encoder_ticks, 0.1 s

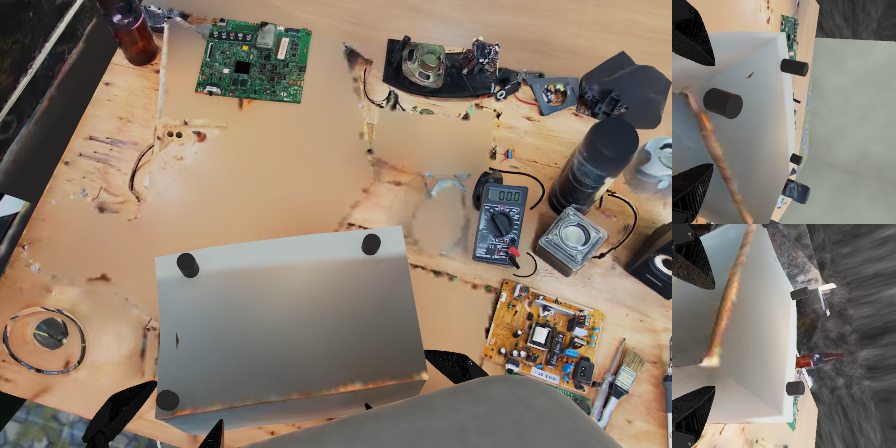R joints 19 -55 51 -112 -29 -23 -10, 259 -58 184, 69 66 -28, 63 -75 -20, 92. L joints 57 22 2 -117 19 -15 -23, 240 173 189, 80 -52 -29, -49 -85 20, 92. Camera 147 9 975, 36 -1 -93, -3 -100 0
2267,1427,2623,769,1724,1787,1930,92,2696,2295,2067,717,2269,1881,1788,92

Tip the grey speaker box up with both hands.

2263,1419,2625,738,1714,1807,1933,92,2704,2304,2064,680,2278,1910,1790,92
